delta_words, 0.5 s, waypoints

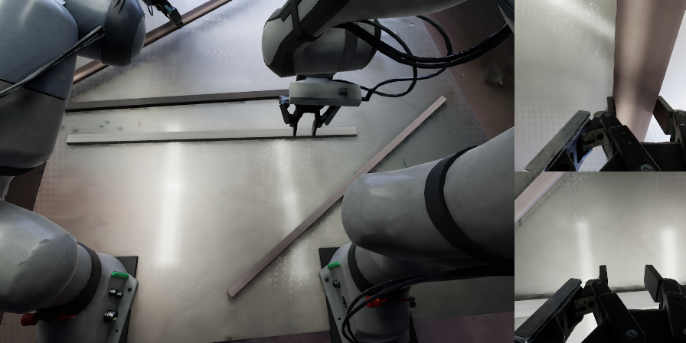R 129 605 457, -1 98 -20, -100 0 1, 43. L -254 646 931, 33 90 28, -67 1 74, 44. Camera 706, 2 87 49, 100 -2 0

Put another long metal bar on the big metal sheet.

R left 89 down 9 away 63 tipaway 9 ccw 32 tipleft 2 open 1 L right 11 down 4 away 15 tipnear 1 tipleft 2 close 40
